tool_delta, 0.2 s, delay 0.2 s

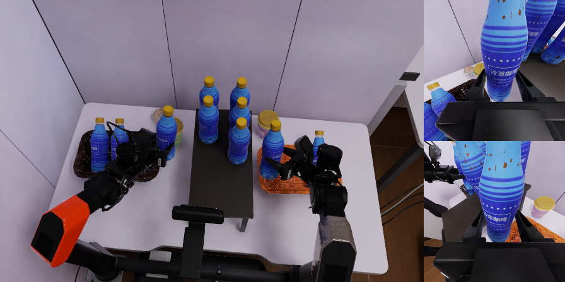R 191 982 532, -76 20 61, 65 22 73, 60. L -148 993 589, 54 25 81, 83 2 -56, 59. Camera 1262, 0 86 51, 100 0 0

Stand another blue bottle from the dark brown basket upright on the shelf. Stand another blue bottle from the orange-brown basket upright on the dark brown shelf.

R506435485517520475485 L531552473476526502484
